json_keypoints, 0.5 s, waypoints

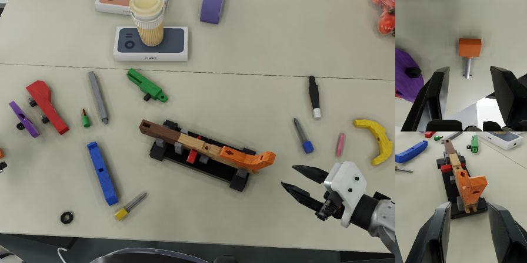R 245 -154 135, 44 83 -34, 89 -46 0, 31. L 241 446 49, 27 16 -95, -59 81 -3, 39. Camera 62 -18 683, 41 6 -91, 14 -99 0
{"right": {"points": [193.1, -254.6, 175.6, 222.8, -142.6, 135.3, 268.2, -166.3, 135.3]}, "left": {"points": [207.9, 426.7, 162.3, 223.4, 470.0, 47.6, 257.8, 422.5, 49.4]}}

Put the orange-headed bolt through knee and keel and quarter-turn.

{"right": {"points": [193.0, -254.6, 175.6, 222.2, -142.4, 135.2, 268.6, -166.6, 135.2]}, "left": {"points": [210.7, 426.5, 142.2, 225.2, 471.1, 27.7, 259.8, 422.4, 28.7]}}
